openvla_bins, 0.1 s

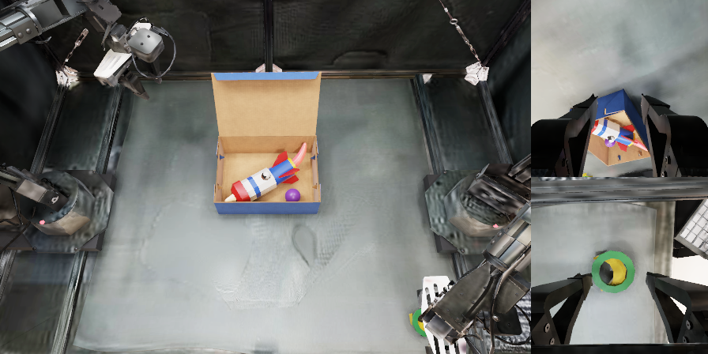R 329 295 717, 27 44 86, -4 89 -45, 60. L -251 -197 796, 32 54 78, 44 -82 38, 42. Camera 828, -2 -43 -90

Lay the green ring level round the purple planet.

128 128 129 128 128 128 253 128 128 128 128 128 128 173
